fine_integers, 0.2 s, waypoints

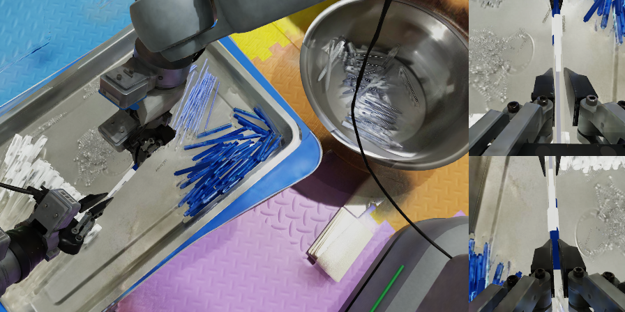R 549 103 76, 0 50 -87, 100 0 0, 7. L 548 185 75, 0 -69 -73, -100 0 -1, 11. Camera 324 125 734, 15 -20 -97, -78 -63 1
54893,10291,7642,-19307,-19239,-5137,651,54849,18452,7526,17746,-17893,7120,1065

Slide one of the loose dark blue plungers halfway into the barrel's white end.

54915,10723,7644,-19315,-19209,-5150,0,54858,18464,7501,17744,-17903,7115,0
